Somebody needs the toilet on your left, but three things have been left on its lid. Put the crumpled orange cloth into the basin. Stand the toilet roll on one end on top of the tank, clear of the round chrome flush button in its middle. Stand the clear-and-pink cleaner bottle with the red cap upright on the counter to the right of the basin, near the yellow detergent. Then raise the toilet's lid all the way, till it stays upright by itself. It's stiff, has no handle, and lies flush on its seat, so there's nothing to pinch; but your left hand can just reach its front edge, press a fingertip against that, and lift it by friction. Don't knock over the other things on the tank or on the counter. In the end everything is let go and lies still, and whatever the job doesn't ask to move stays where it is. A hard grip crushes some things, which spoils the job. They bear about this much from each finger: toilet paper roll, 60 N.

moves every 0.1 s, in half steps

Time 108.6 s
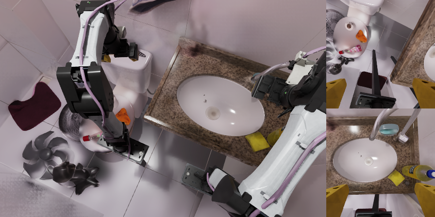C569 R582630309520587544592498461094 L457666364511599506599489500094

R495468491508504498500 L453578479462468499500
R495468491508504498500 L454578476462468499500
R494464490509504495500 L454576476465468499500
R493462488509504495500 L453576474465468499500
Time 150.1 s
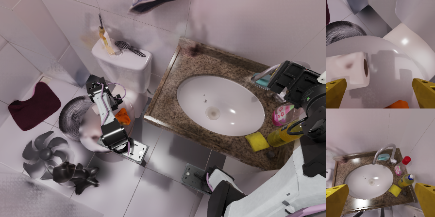C569 R577595300540563567586501448094 L406816386474582552590501545093

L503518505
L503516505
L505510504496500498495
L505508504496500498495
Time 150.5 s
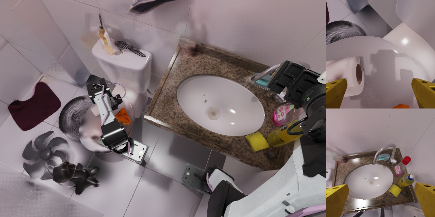C569 R577595300540563567586501448094 L406817387474582551590501545091

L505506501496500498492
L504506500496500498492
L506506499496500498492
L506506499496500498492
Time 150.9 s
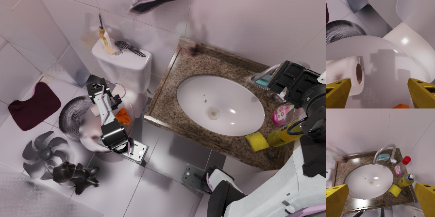C569 R577595300540563567586501448094 L406817387474582551590501545079

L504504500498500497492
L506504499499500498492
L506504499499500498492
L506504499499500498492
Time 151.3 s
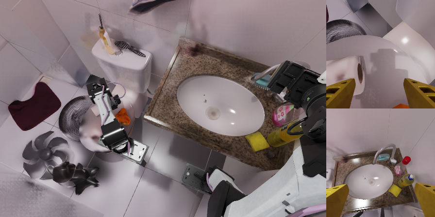C569 R577595300540563567586501448094 L406818387474582550590501544067

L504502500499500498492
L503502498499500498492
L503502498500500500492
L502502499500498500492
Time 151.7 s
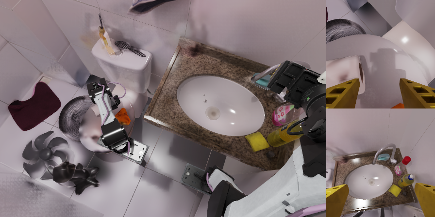C569 R577595300540563567586501448094 L406818387475583550590501544057

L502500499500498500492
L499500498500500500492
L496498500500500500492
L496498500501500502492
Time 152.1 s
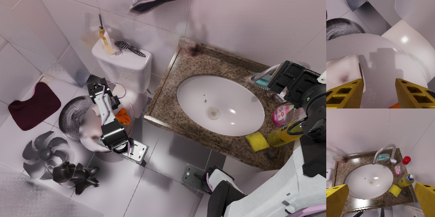C569 R577595300540563567586501448094 L407818387475583550590500544043

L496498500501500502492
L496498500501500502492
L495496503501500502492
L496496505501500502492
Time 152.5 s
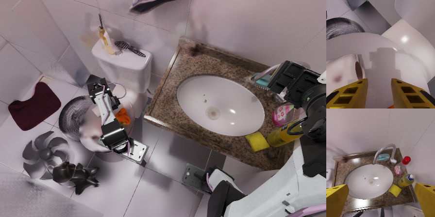C569 R577595300540563567586501448094 L407818387475583550590500544031

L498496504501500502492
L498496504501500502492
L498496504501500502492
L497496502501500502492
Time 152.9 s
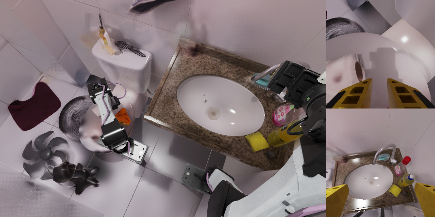C569 R577595300540563567586501448094 L407818387475583550590500544019

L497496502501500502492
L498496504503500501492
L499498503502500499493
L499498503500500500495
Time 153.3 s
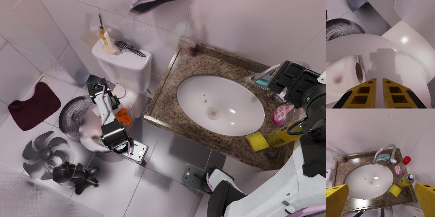C569 R577595300540563567586501448094 L407818387475583550590500544007

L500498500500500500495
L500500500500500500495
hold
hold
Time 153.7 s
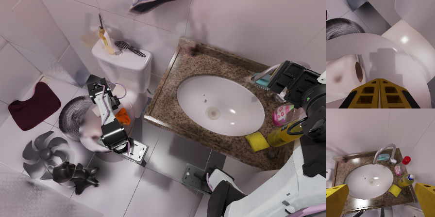C569 R577595300540563567586501448094 L407818387475583550590500544000

hold
hold
L499498503500500500506
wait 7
L501480497502492496514
L502460492502482492508
L504434486505470485511
L495408503513460483505
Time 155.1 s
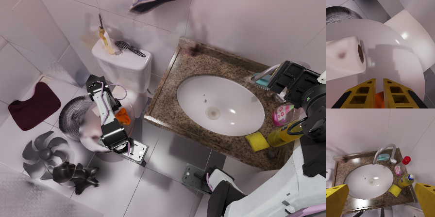C569 R577595300540563567586501448094 L410815380478587544586496551012

L478414517520452482512
L469434522522446483508
L467462510520444479512
L472482488514444476508
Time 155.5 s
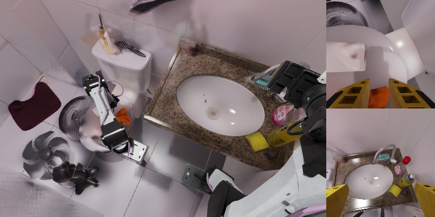C569 R577595300540563567586501448094 L408807382476585546571484568027

L471492478510444473511
L469490483510444473508
L470488487510444473511
L472486488510444473508
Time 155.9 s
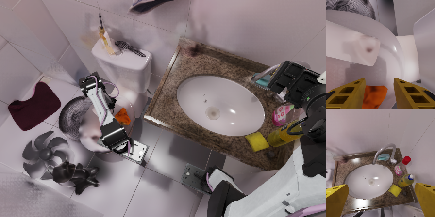C569 R577595300540563567586501448094 L405808378475587543551475582040

L474486487511444471512
L473486485511446471508
L475488484511446471511
L478488485509446472507
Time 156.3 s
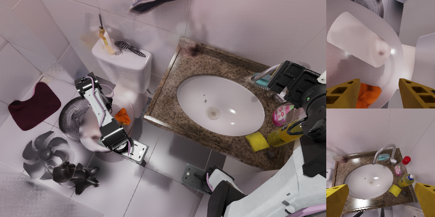C569 R577595300540563567586501448094 L401807374475588540521465591056

L479490484508446470511
L479488484510446469508
L478488482510446469512
L478488482510446469508
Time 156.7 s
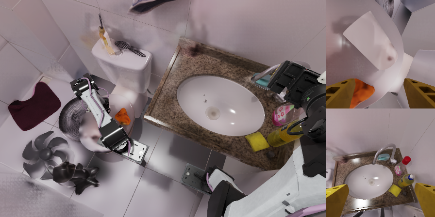C569 R577595300540563567586501448094 L399807372477590537495461592069

L479490484508446470511
L482490485508448470508
L486490492506462478500
L485488495507466480508
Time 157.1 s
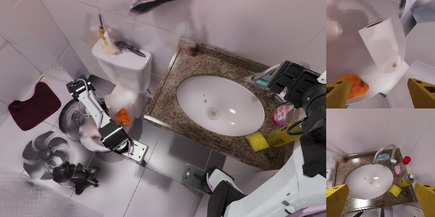C569 R577595300540563567586501448094 L396807368480592535467460586082

L485488497508466482508
L482486497508466482500
L479486496507464480506
L479486496505464481506
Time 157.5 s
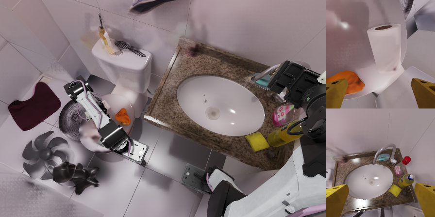C569 R577595300540563567586501448094 L395807366482592534452461579090

L480486498506468483500
L484486505505478488500
L488486507503486494500
L490486510502492496500
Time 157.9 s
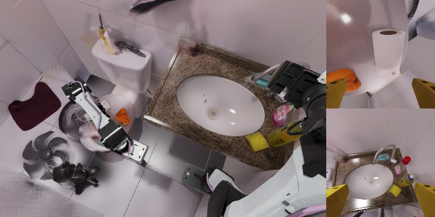C569 R577595300540563567586501448094 L394807365484593533441464572093

L490486510
L490486510
L490486510
L490488510
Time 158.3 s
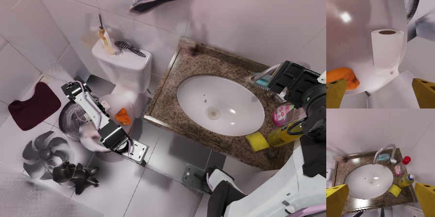C569 R577595300540563567586501448094 L393806365484593534439464571093

L494492506
hold
L501502495
L501504495
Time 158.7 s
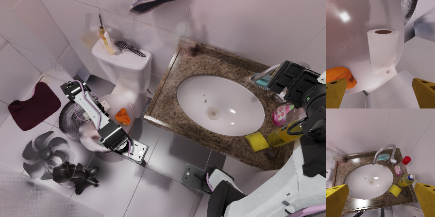C569 R577595300540563567586501448094 L392805366484593534439463570093

L502504496
L502502496
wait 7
L497526515501498502500
L492548535504494502500
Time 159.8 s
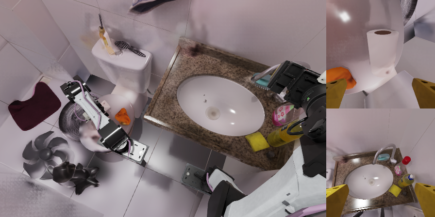C569 R577595300540563567586501448094 L390806368482592536439461569093

L493556536504494502500
L512568516499494498500
L525574495492494493500
L523566484490496494500
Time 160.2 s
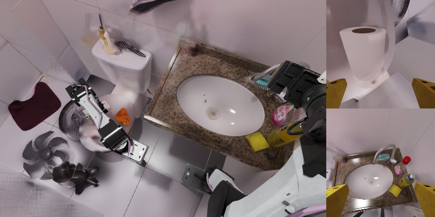C569 R577595300540563567586501448094 L387812376479589540438457566093

L519560485490496494500
L515554487491498496500
L513552490492498498500
L519546485492498498500
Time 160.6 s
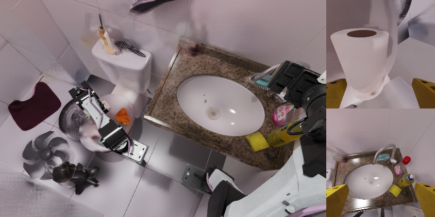C569 R577595300540563567586501448094 L386816378479589540438457565093

L523546480491498496500
L521544481491500496500
L518544483491500496500
L518542483491500496500
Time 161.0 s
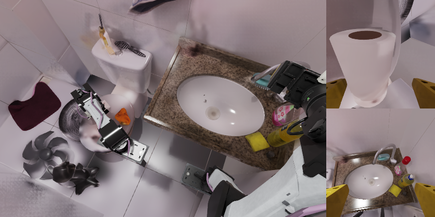C569 R577595300540563567586501448094 L386819378479590539437457565093

L519542485492500498500
L520538482492500498500
L521534481492500498495
L522530478492500498495
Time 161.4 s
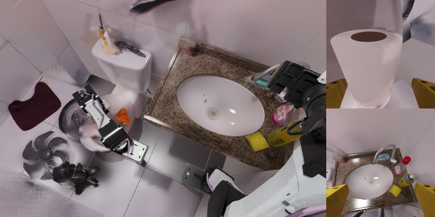C569 R577595300540563567586501448094 L386821379480590539437458565092

L520526479494500497490
L520524479494500497490
L520524479494500497490
L518522483495500499490
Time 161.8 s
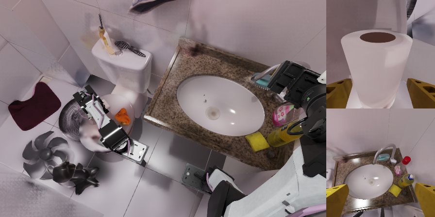C569 R577595300540563567586501448094 L387822378480590538437459566078

L514516488495500499490
L504506495497500499490
L503504494497498499490
L503504494499498498490
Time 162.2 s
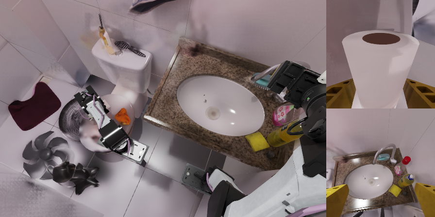C569 R577595300540563567586501448094 L388824377480591536437460566063

L503504494499500498490
L502502496500500500490
L502502496500500500490
L502502496500500500490
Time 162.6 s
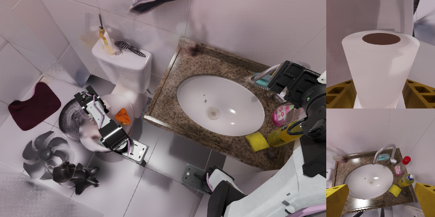C569 R577595300540563567586501448094 L388824377480591536437460566060

L502502496500500500495
L502502496500500500495
L501502497500500500495
L501502497499500498505
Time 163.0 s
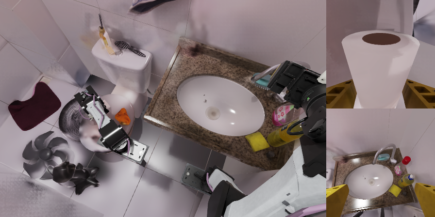C569 R577595300540563567586501448094 L388824377480591536437460566060

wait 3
L506482499
L509462499
L529436497499506498500
L534410511502510503500
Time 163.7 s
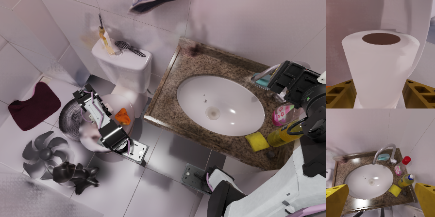C569 R577595300540563567586501448094 L396823368486594530435469569060

L518404538509512508500
L490404570519512517500
L461420585525508520500
L453436575522504518500
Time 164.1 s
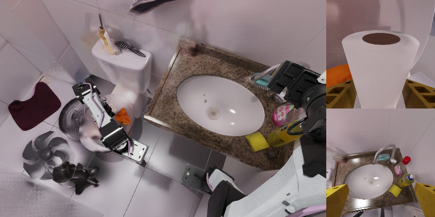C569 R577595300540563567586501448094 L403817367488595530438470572060

L457450562517502513500
L464456553513502511500
L463456552513502511500
L463456552513502511500
